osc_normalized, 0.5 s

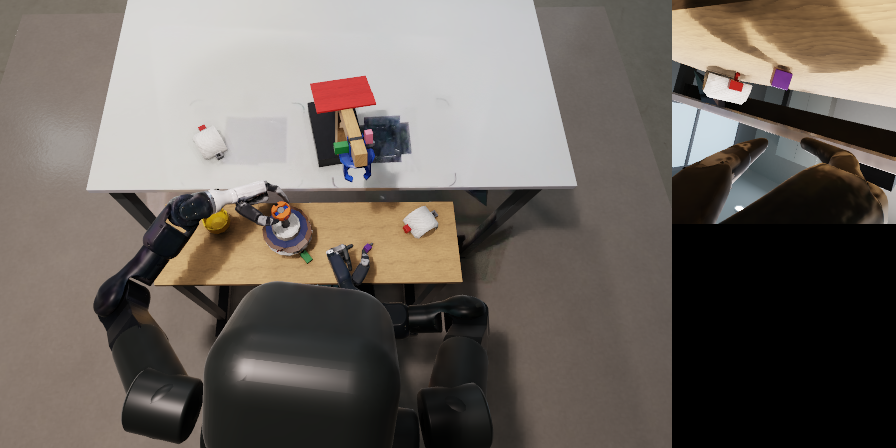R 391 -82 -24, 83 -48 -28, 43 87 -24, 26, tips -1 90 168, 6 138 173, -6 102 117, -26 105 118, -44 107 116. L 435 108 102, -28 -81 -52, 94 -33 0, 46, tips -6 74 182, -5 140 187, 9 98 122, 27 101 123, 45 104 119. Camera 12 -37 1085, 37 1 -93, 4 -100 0

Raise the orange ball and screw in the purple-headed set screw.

[0.012, 0.015, -0.064, 0.210, -0.071, -0.404, 0.30, 0.000, 0.000, 0.000, 0.000, 0.000, 0.000, 0.000, 0.000, 0.000, 0.000, 0.000, 0.000, 0.000, 0.000, 0.000, 0.000, 0.000, 0.000, 0.000, 0.000, 0.000, 0.34, 0.000, 0.000, 0.000, 0.000, 0.000, 0.000, 0.000, 0.000, 0.000, 0.000, 0.000, 0.000, 0.000, 0.000, 0.000]
